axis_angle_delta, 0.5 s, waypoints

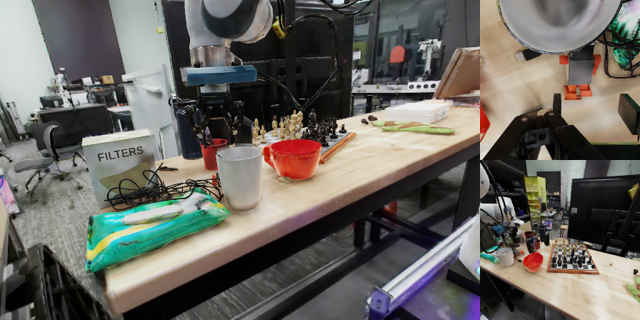R 461 334 122, 2 1 -100, 33 94 2, 60. Camera -71 580 266, 83 -47 -31, -52 -85 -8

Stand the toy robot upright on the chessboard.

position: 0.0 0.5 -9.8; rotation: -0.59 0.11 0.80 1.4; gripper: 6.0
